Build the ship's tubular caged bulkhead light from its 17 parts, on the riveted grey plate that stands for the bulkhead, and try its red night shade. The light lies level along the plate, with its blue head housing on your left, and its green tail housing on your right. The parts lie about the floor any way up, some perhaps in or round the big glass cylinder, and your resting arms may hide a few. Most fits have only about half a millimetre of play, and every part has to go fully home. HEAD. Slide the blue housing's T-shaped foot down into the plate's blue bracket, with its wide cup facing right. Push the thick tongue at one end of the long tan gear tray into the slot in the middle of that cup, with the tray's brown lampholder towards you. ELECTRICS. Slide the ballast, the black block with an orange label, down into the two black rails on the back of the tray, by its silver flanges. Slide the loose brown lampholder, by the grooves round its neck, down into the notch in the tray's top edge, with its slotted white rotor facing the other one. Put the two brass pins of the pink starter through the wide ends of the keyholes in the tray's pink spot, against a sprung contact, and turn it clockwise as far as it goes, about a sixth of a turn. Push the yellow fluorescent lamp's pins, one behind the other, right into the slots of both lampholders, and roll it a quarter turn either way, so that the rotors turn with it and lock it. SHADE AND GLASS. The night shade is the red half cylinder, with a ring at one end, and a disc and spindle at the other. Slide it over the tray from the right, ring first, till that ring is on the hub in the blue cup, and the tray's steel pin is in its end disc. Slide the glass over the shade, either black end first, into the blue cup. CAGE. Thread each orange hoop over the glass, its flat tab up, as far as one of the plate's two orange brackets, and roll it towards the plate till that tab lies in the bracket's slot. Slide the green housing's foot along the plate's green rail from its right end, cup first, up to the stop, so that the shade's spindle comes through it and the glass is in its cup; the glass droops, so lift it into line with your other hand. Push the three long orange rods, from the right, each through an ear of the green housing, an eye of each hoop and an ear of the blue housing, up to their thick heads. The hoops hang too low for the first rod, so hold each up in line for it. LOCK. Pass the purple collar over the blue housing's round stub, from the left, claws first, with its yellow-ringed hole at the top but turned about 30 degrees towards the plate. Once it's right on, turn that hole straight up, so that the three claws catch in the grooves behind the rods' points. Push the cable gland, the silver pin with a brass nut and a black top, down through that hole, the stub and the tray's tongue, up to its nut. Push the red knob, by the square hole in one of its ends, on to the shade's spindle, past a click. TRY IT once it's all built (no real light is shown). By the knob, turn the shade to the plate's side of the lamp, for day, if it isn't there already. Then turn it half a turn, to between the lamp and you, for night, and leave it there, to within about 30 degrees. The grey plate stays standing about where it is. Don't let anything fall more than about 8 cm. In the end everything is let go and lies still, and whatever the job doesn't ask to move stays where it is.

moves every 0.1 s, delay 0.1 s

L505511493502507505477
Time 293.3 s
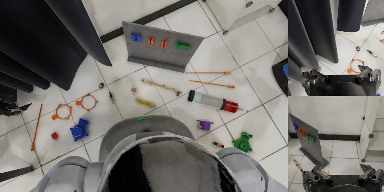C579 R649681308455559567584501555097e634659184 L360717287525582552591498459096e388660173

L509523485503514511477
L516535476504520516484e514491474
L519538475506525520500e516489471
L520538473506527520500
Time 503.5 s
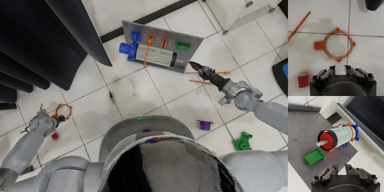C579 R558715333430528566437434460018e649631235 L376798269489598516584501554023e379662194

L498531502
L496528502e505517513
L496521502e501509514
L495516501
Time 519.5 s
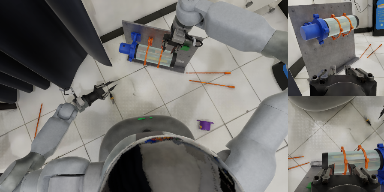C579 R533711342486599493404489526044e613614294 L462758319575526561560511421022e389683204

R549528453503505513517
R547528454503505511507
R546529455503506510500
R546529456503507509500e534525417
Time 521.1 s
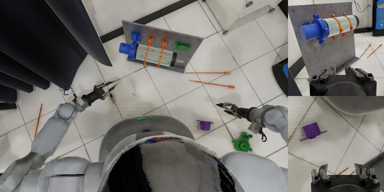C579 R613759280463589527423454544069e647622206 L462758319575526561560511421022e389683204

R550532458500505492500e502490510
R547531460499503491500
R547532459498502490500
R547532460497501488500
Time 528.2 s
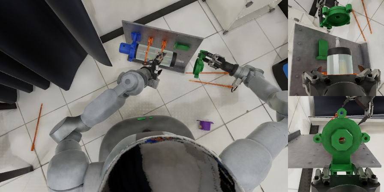C579 R577738356412504547497400503054e631664269 L528731342552563557484573434095e421704246

R478497510
R478496508
R487494506 Le508506493
R496495503 Le508506493
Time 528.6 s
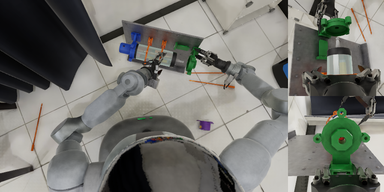C579 R569739358411504546498400503054e629665270 L527730342552563558484573434095e422705245

R501497502
R501497502
R501497502
R501497502
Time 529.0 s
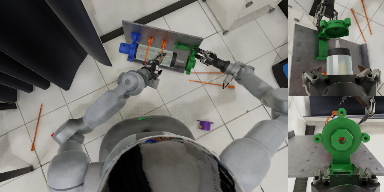C579 R569738358411503546498400503054e628665271 L527730342552563558484573434095e424706244

R501497502
R501497501
R501498501
R501498501
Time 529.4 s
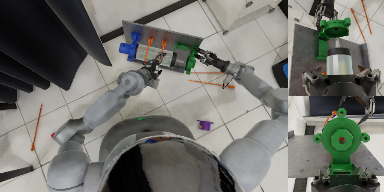C579 R569738358411503546498400503054e628665271 L527731342552563558484573434095e424706244

R501499501
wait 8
L507509508
L515518517500501501500
L515521518
L512518515
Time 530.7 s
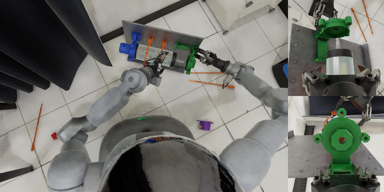C579 R569738358411503546498400503054e628665271 L531735346552563557483573434095e428707246

L508514510
L507510508
L503505504500500500460
L501501501500500500460
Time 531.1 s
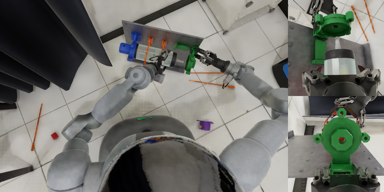C579 R569738358411503546498400503054e628665271 L534740350552564557483573434090e432707248

L500499501500500500460
L500500500500500500460
L500500500500500500460
L500500500500500500460
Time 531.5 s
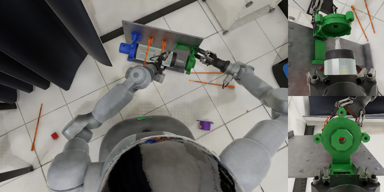C579 R569738358411503546498400503054e629665271 L534740350552564557483573434081e432707248

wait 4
R499497500501500500490 L500498500
R497496500502500500490 L500497500500500499490
R494497500 L499496500500500498490
R492498501 L499495500500500497490
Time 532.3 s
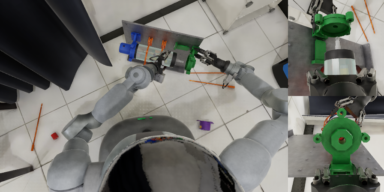C579 R568737358412502547498400501054e629665270 L534739350553563557484573433081e431707248

R493499500 L499495500
R495500500 L499495500499500498490e494497503
R497501500 L499496500e495497504
R497501499
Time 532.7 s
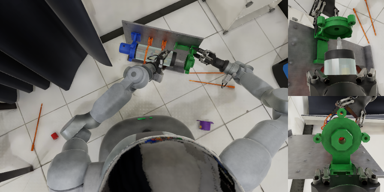C579 R567737358412502547498400501054e629664270 L534738350554562556486573433081e430707248

R497501499
R497501499
R497501499
R497501499
R497501499
R498501499
R498501499
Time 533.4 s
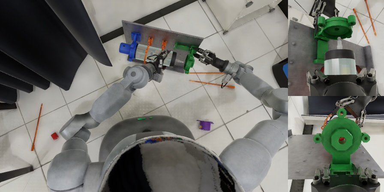C579 R567737358412502547498400501054e629664270 L534738350554562556486573433081e430707248

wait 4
R499502499
R499502498
R499503498
R500503498
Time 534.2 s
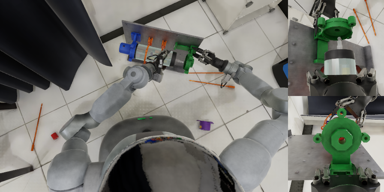C579 R566737359412501547499400500054e629665271 L534738350554562556486573433081e430707248

R499503497
R500503497
R500503497
R500502498
R500502498
R500502498
R500502498
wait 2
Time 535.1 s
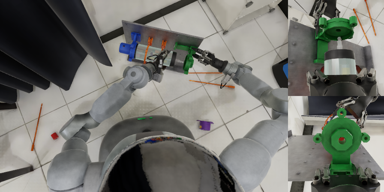C579 R566737358411502547499400501054e629665271 L534738350554562556486573433081e430707248

hold
R500500500
R499500500
R498500501
R497500501
R497500501
R497499502
R496499502
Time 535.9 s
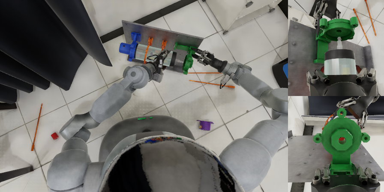C579 R565738358412502547498400501054e629665271 L534738350554562556486573433081e430707248

R495499502
R493498502
R492498503
R494499502
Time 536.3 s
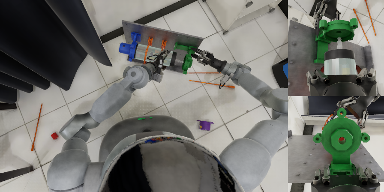C579 R564738358412502547498400501054e629665271 L534738350554562556486573433081e430707248

R495499501
R496500501
R496500501
R496500500
R497500500
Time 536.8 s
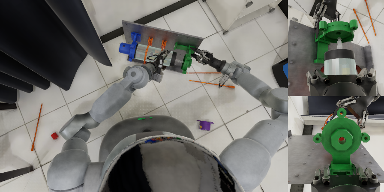C579 R564737359412502547498400501054e628665271 L534738350554562556486573433081e430707248

R497500500
R498500500
hold
hold
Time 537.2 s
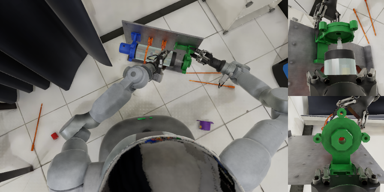C579 R563737359412502547498400501054e628665271 L534738350554562556486573433081e430707248

hold
R497500500
R496500501
R495499501
R495499501
R495499500
R496499500
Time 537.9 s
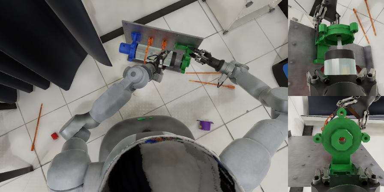C579 R561737359412502547498400501054e628665271 L534738350554562556486573433081e430707248

R496499500
R496500500
R496500500
R496500500
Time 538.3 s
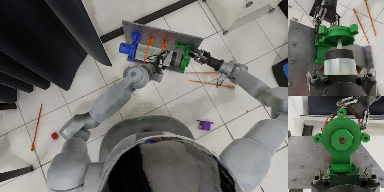C579 R560737359412502547498400500054e628665271 L534738350554562556486573433081e430707248

R495500501
R493499501
R492499501
R492499501
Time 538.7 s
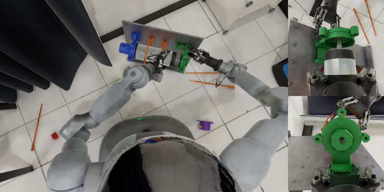C579 R559737360412502547498400500054e628665272 L534738350554562556486573433081e430707248

R492499501
R491499501
R494499501
R496499500
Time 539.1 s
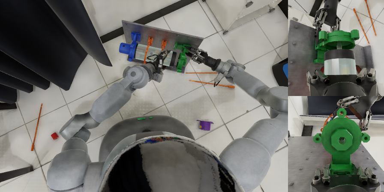C579 R557737360412502547498400500054e627665272 L534738350554562556486573433081e430707248

R498499500
R498499500
R498499500
R498499500
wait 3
R497500500
R496500500
R496500500
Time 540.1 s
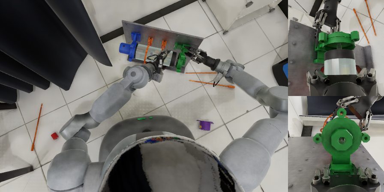C579 R556737361412502547498400501054e627665272 L534738350554562556486573433081e430707248

R496500500
R495500501
R495500500
R496500500
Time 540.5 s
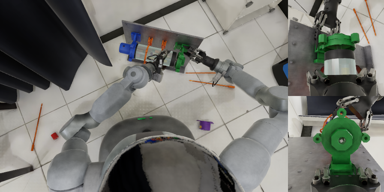C579 R554737361412502547498400501054e627665273 L534738350554562556486573433081e430707248

R497500500
R496500500
R495500501
R496500500
R497500500
